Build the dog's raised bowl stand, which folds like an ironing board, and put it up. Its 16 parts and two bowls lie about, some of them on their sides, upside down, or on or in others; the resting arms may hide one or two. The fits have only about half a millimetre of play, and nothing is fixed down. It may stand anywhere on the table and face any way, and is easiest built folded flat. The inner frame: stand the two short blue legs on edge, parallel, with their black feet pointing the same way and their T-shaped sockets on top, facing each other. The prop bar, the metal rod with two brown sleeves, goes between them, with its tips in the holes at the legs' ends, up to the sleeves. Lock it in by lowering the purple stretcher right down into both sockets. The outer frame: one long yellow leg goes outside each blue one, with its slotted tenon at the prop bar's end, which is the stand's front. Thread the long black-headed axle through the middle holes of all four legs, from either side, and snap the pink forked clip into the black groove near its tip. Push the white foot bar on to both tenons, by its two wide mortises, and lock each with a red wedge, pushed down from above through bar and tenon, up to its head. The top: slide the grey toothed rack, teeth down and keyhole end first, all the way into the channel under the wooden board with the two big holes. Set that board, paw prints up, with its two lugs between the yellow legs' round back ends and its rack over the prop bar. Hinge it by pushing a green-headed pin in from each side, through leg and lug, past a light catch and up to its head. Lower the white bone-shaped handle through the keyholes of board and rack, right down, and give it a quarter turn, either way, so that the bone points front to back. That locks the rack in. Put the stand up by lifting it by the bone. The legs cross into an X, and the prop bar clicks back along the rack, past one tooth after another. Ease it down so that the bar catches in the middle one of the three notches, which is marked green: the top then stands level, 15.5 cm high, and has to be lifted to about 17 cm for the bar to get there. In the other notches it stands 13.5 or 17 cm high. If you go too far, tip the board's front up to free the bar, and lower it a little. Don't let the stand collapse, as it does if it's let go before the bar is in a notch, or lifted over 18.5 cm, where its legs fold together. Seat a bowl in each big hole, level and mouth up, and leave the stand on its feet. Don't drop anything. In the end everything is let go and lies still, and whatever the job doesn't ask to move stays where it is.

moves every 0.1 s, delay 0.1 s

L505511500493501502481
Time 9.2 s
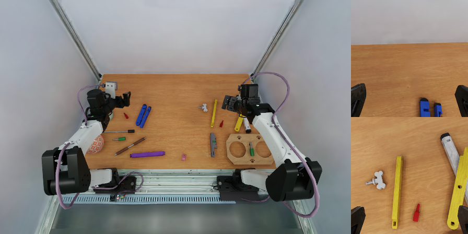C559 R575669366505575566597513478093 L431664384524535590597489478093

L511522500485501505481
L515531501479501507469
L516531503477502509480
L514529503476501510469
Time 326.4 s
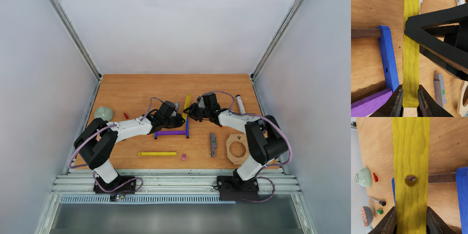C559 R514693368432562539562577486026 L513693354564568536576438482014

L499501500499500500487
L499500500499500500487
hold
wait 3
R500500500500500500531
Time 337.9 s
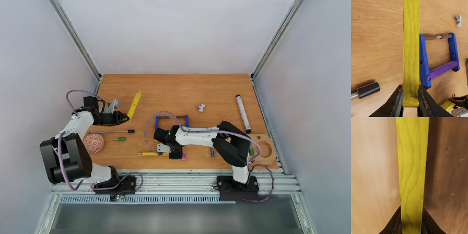C559 R502714313503600499502501600014 L438687355564568536576437482014

R514462517502524504490
R514469517502528503490
R515474516502529502490
R516477515501530502490 L510506492500497507490
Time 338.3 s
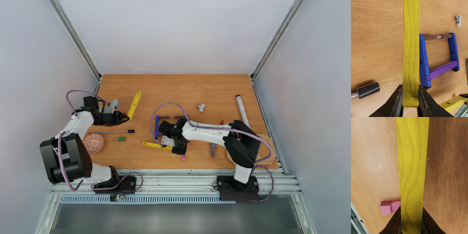C559 R507707317502600500525500597014 L438687355564568536576437482014

R517477515502531502490 L520511484501495515490
R518478516502531503490 L527514477502493522490
R519479514502531502490 L525509480506490525490
R520481514501531501490 L518509488508486527490
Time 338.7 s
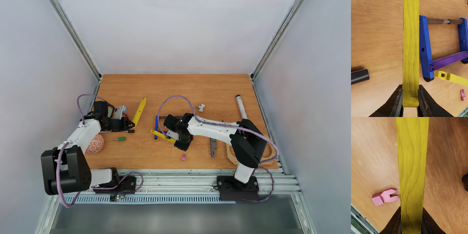C559 R512704321501600500548499588014 L446692346555576534583447483014

R522483512501531501490 L514513490507483527490
R523485512501531500490 L513515491506481527490
R523484512501531501490 L511515492507479528490
R523485512501531501490 L509515493509478528490
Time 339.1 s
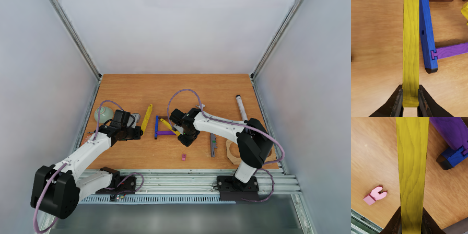C559 R517701325501600500571499570014 L456697337533586538594471483014

R523486513501531501490 L508516495510478528490
R522488511501528500490 L506524499509479521490
R519490509501525500490 L506528504509482514490
R518491508501523500490 L510526509510485506490
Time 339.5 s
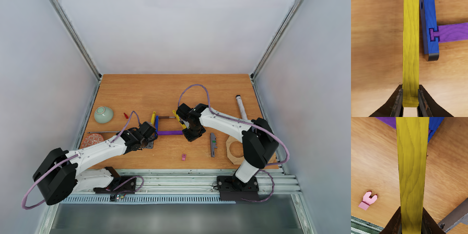C559 R524699330501600500589499545014 L464707330505591541600498491014

R518496507501525500490 L507514513510488502490
R519501508501527500490 L504504513509492500490
R514508506501529501490 L500496512508494499490
R507513506503530501490 L498495510507495501490
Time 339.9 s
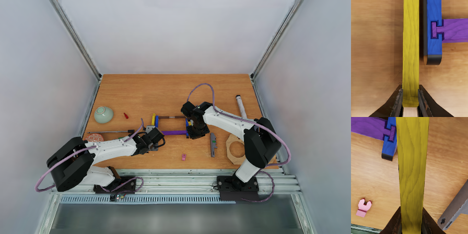C559 R530701331503600497597498523014 L466712331502589545600499497014

R496516506504523502490 L496495508506496502490
R490517507505515503490 L496495508505497502490
R488517508504509502490 L496496507504498502490
R489517507503505501490 L498497505503499502490
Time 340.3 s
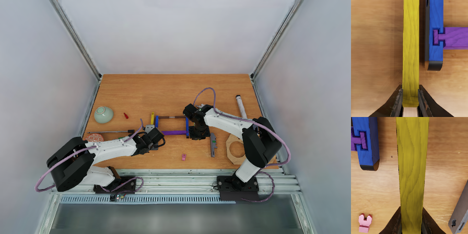C559 R530705331502600498600498505014 L465712332500588548600500500014

R489516505502503501490 L499498503
R490514503502502501490
R491512503
R491511502
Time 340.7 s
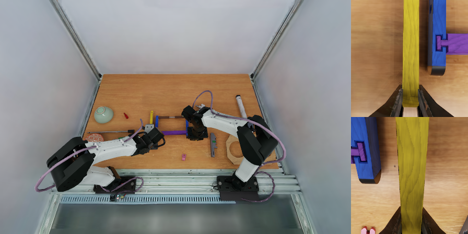C559 R528710332501600499600499502014 L465711333498587550600501501014

R491511502
R492511501
R493508501
R495506501
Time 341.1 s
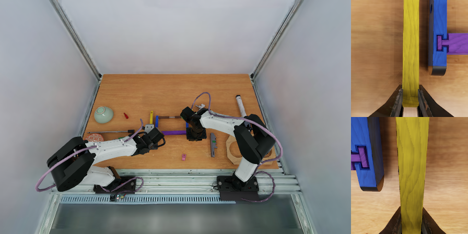C559 R527712332501600499600499502014 L465711333498587549600501501014

R495503501
R496503501
R496502500
R497503500
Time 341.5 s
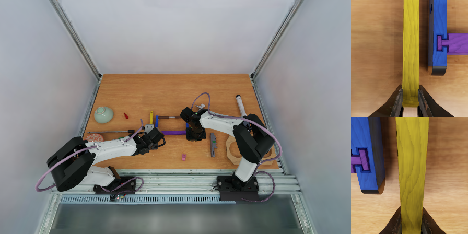C559 R527712333501600500600499501014 L465711333498587549600501501014

R497502500
R499501501
hold
hold
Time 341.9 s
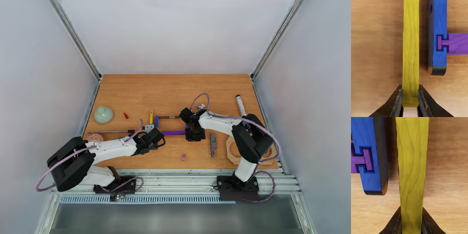C559 R526713332501600500600499502014 L465711333498587549600501501014

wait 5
R496502500 L503502499
R493504499500501499490 L506504500
R490505499 L508505500500501499490
R487505500501502500490 L509505501
R489501503 L508502501
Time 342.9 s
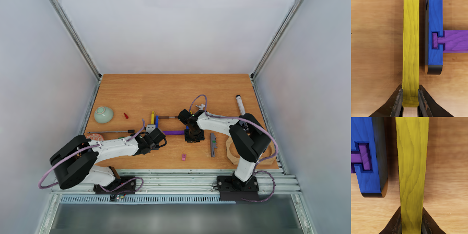C559 R525716331504600498600497502014 L466713333498587549600503499014

R488499505502502502490 L508502502501499497490
R487498506502502502490 L508502502501499497490
R487499506502502502490 L508502503501499497490
R488498505 L507501502
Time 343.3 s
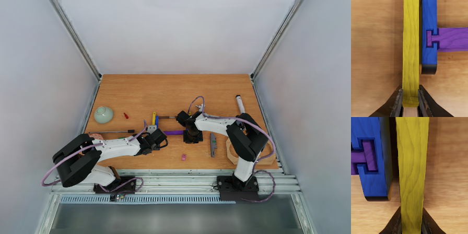C559 R524717331504600500600496500014 L468714333499587549600502499014

R490497505 L505500502
R492497505 L503500502
R493498505 L502501503
R493500505 L502502503
R494501505 L502503502
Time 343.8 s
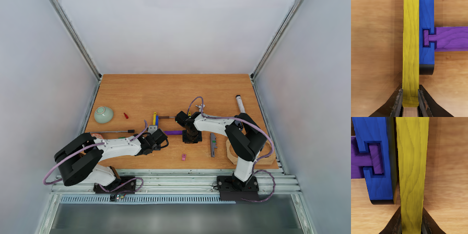C559 R523717331504600500600496499014 L468714333499587549600502499014

R494501505 L502503502
R494501505 L501503501
R493501505 L501502501
R493501505 L500502501
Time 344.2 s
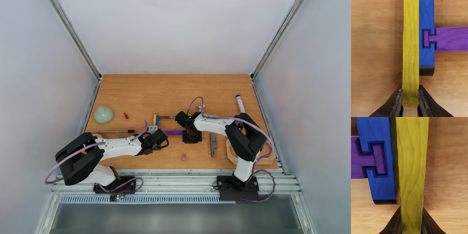C559 R523717331504600500600496499014 L469714333499587549600501499014

R494501505 L500502501
R494500505 L500502501
R494501505 L500502500
R493501504 L499503499
R493501504 L499503498
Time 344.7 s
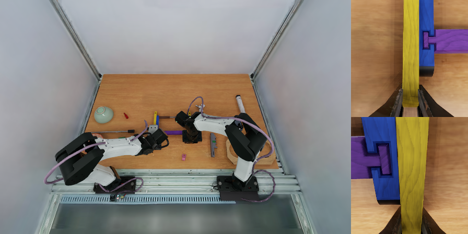C559 R523717331504600500600496499014 L469714333500587550600500499014

R493500505 L498503498
R494501505 L498502499
R494501505 L498502498
R494501505 L498501499
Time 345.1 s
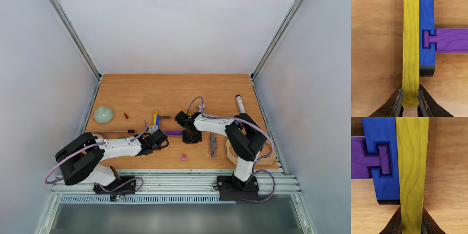C559 R523717331504600500600496499014 L469715333501587550600499499014

R493501504 L498501499
R493501504
R493501504
R494500505
R494501505
R494501505
R493500505
R493500504
R493501504
R496498505
R498495505
R500493505
R502490504
R499492504
R496494503
R494495503
R494495503
R494495503
R496496504
R497497505
R497499505
R496500504
R496500504
R496500504
R496500504
R496500504
R496500504
R497500505
R497500504
R497500504
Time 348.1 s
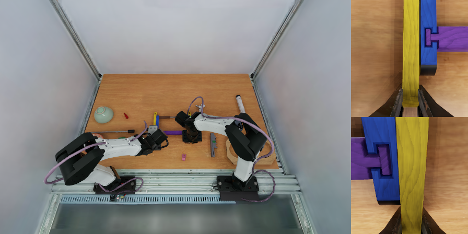C559 R523717331503600500600497499014 L469715333501587549600500499014

R497500503
R498500503
R498500503
R498499504
R498499505
R498499505
R499499505
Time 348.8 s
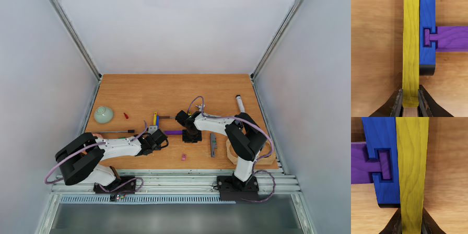C559 R522717332502600500600498498014 L469715333501587549600500499014

R499499503
R499499503
R499499502
R499500502
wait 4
R499500501501499500514 L501500500500500500533
R499500501501499500506 L501500500500500500533
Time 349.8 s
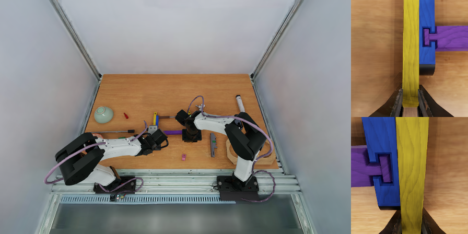C559 R522717333502600500600498498014 L469715333500587549600500499017

R499500501501499500505 L501500500500500500529
R503499498
R503499497
R503499497
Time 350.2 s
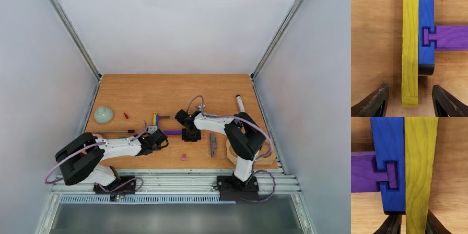C559 R521717334501600501600499499020 L469715333500587549600500499046

R503499497
R503494497 L501489500
R503489497 L501479500
R503485497 L501468501
R503480497 L503457502502500498500
R503478497 L490457503502500498500
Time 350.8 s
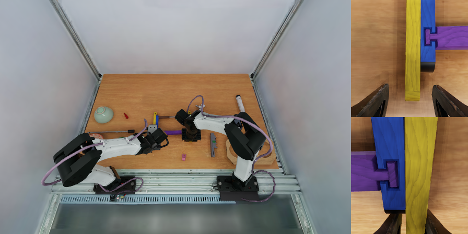C559 R521716334501600501600499499020 L469710333499587549600501499046

R503476497 L475463502
R503477497 L468473501
R503475497500500500509 L463479500
R503474497500500500509 L462485497498504501500
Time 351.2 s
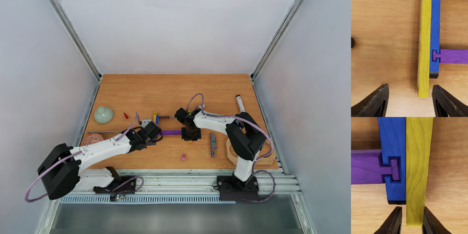C559 R521714334502600500600498499022 L461699335499586552600499504046

R504474497500500500507 L458488496497505501500
R500471497500499500511 L456491495497505502500
R497469498501497500510 L458493495496507502500
R493467500502496501506 L460494495496508502500
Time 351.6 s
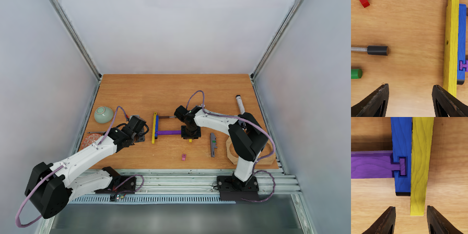C559 R520710335501600501600499499035 L448694337498585552600499507046

R490470502504493503510 L461495494496508501500
R487474502505489505510 L463494494497509500500
R484477502506486506507 L465494495497510500500
R481479504507485507500 L466493497498511500500
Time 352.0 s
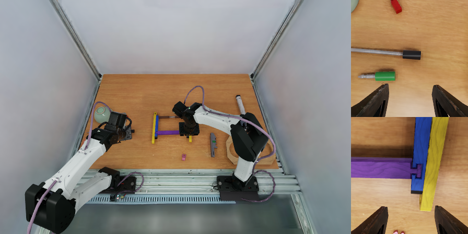C559 R517705338498600504600502505048 L433690338495586550600500509046

R476479507509484509500 L468490499499511499500
R473478509510484511500 L470486502500512498500
R466479510511482513500 L485484505503512498500
R461478512512480515500 L499485507504512498500
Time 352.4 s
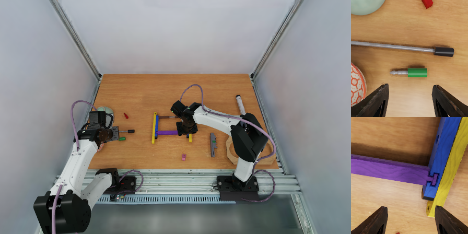C559 R512703340491599510598506521048 L416689336494588546599501511046

R455479512514478516500 L511491506503512498500
R452481511514476517500 L511493506503509498500
R451485509514476517500 L509492507503507498500
R450488508514475517500 L508492507504506498500
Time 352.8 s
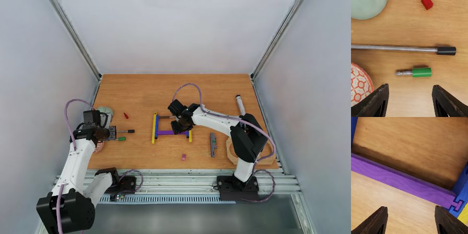C559 R501701344477596518590514541048 L417689336497589546600501504046

R451493506514476516500 L507492507504504498500
R452500503513475515500 L505495505503503498500
R453506500512475514500 L503496504
R455509497512475514500 L501496503
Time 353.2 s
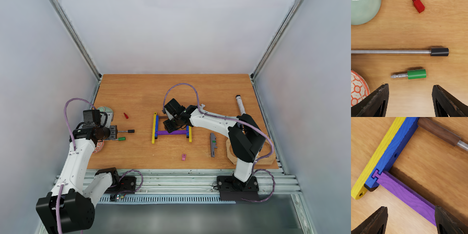C559 R488699348459588524577519561048 L419688337501588548600499500046

R455509496512475514500 L499497503
R455507495512475514500 L498498502
R453505496512475515500 L498499502
R453504495512475515500 L499499501
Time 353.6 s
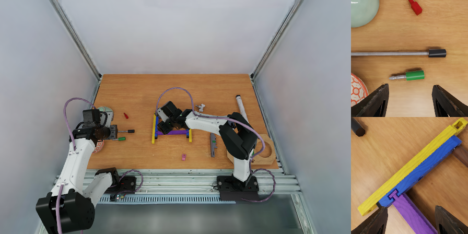C559 R477703349446581522560519578048 L419687337501587548600499499046

R453502495513474516500
R452499495513474517500
R449494496514474518500
R447489498515474519500
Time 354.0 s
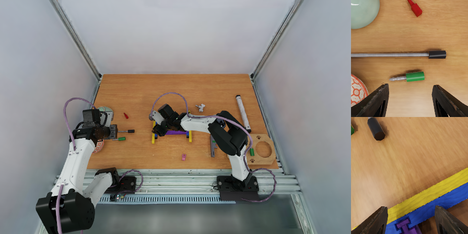C559 R467709349434574517541516590048 L419687338501587549600499499046

R458486497512480516500
R463488494510481514500
R466487493509482513500
R464486495509482514500
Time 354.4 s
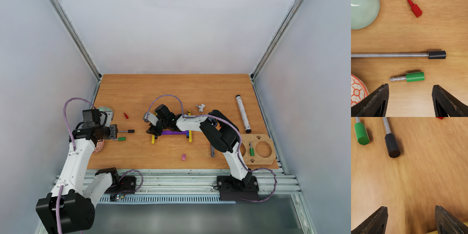C559 R458709350425565512524510596048 L419687338501587549600499499046

R471488494507485511500
R476489492506487510500
R478488491505488509500
R477487492505488509500
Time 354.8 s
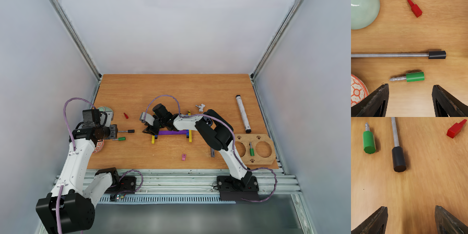C559 R453710351421560508514506599048 L419687338501587549600499499046

R478489492505489509500
R479490492504489508500
R480491491504490508500
R480490492504490508500
